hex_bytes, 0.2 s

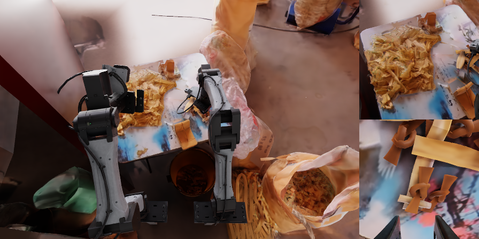R 116 904 548, 1 100 0, 62 0 79, 30. L -174 575 409, 8 63 77, 99 1 -11, 98. Camera 974, 0 88 48, 100 0 0

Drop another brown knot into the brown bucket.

800807800800800800AF2800800800800800800000
